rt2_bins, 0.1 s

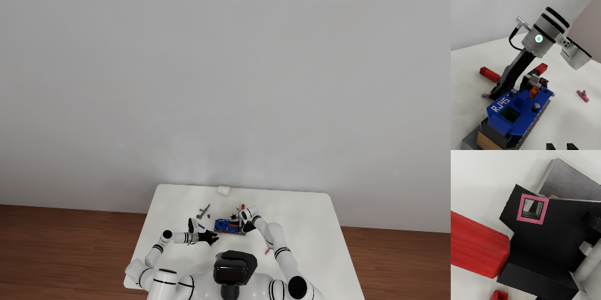R 458 -22 17, 29 23 -93, -43 90 9, 12. L 293 98 97, 21 -78 -59, -87 -43 26, 20. Camera -51 22 1338, 66 3 -75, 4 -100 0

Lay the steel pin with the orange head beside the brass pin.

0 128 128 128 128 128 128 255 128 128 128 128 128 128 173
